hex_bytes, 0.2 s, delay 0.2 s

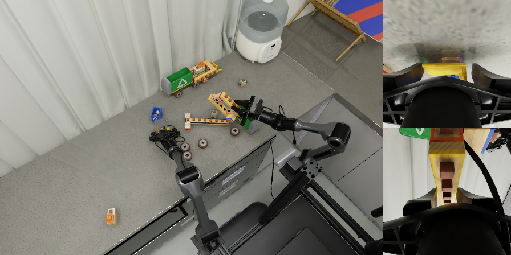R 211 1053 776, -91 2 41, -40 12 -91, 31. L -153 1280 750, -15 72 68, -98 -1 -20, 85. Camera 1302, 0 85 52, 100 0 0

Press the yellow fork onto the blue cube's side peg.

800800800800800800FFF7FF80A7FC800800800001
